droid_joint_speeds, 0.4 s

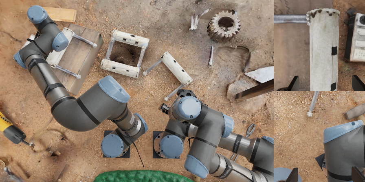R joints -24 -28 -121 -120 90 95, 148 -145 334, 0 0 -100, -49 -87 0, 88. L joints -49 -107 -88 -66 95 -117, 556 489 257, 6 17 -98, 37 91 18, 87. Camera 64 6 1257, 22 2 -98, 1 -100 -2

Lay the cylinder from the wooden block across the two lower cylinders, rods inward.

[-0.36, -0.47, -0.01, 0.50, -0.04, 0.43, 0.00, 0.00, 0.00, 0.00, 0.00, 0.00, 0.00, 0.00]
